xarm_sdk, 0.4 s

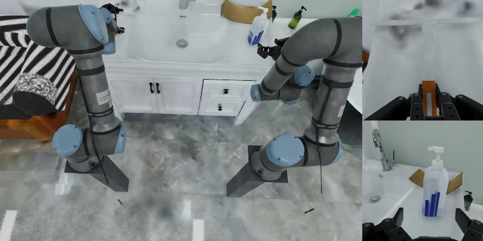R 575 -411 116, 87 31 -37, 34 -94 0, 88. L 705 382 -1, 49 10 -87, 0 -99 -12, 22. Camera -299 -27 1120, 40 1 -92, 4 -100 1
right.set_servo_cartesian([575.1, -411.3, 116.1, 179.9, -68.2, 19.9])
right.set_gripper_position(849)
left.set_servo_cartesian([704.7, 382.4, -0.6, -172.2, -29.1, -3.8])
left.set_gripper_position(215)

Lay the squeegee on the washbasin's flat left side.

right.set_servo_cartesian([575.1, -411.2, 116.3, 179.9, -68.3, 19.9])
right.set_gripper_position(850)
left.set_servo_cartesian([705.5, 383.9, -0.4, -172.1, -29.4, -3.8])
left.set_gripper_position(508)
